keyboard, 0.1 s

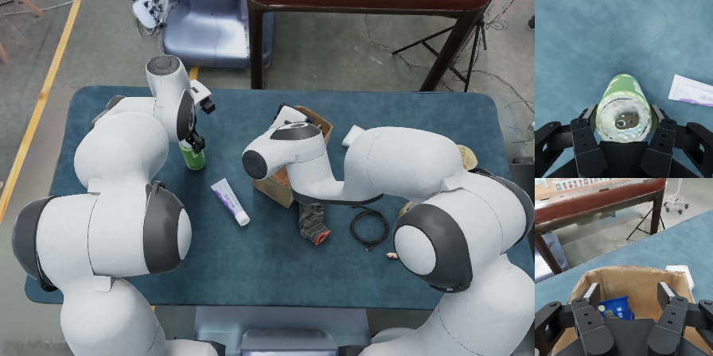R 125 964 606, 43 58 69, 85 0 -53, 64. L -205 994 557, 0 100 0, 71 0 -70, 56. Camera 1126, 1 91 41, 100 -2 0

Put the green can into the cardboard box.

R> r7 L> x40
